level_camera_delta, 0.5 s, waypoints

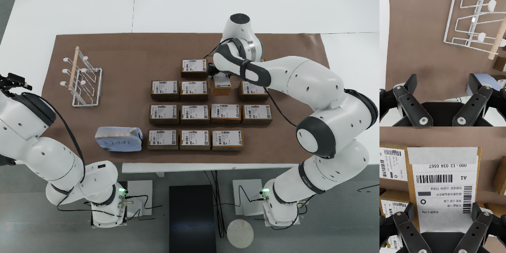R 131 973 632, -11 99 -7, 99 12 9, 79. L -739 921 528, 47 88 3, 86 -46 24, 88. Camera 1135, -1 93 37, 100 1 0

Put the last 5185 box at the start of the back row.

R514493501513423502459 L415530490502525510501
